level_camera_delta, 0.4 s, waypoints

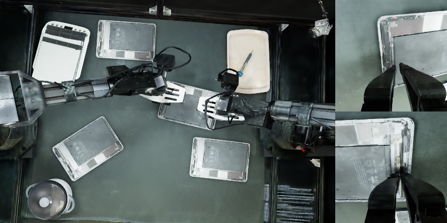R 206 825 50, 0 100 0, 97 0 -23, 0. L 43 808 93, 29 95 -6, 93 -30 -21, 4. Camera 840, 6 100 7, 100 -6 0

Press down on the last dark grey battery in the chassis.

R500500500500500500500 L499506496499501502499
